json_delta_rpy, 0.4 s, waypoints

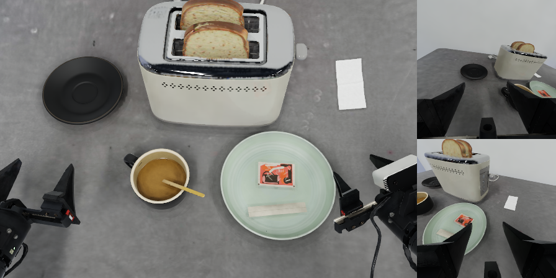R 250 -213 104, 82 35 -46, 41 -91 4, 63. L 232 259 134, 95 -22 -21, -18 -96 19, 88. Camera -4 1 703, 45 2 -89, 2 -100 -1

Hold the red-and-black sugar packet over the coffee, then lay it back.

{"right": {"position": {"x": 12.5, "y": 53.9, "z": -13.0}, "rotation": {"roll": -10.2, "pitch": 10.5, "yaw": 21.5}, "grip": 0.71}}
